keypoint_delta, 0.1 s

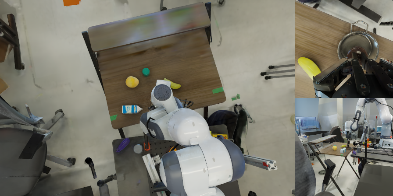R 51 1313 195, 0 100 -1, -81 -1 -59, 14. Camera 1367, -1 98 18, 100 1 0

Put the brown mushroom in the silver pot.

R500506493490499491513500509
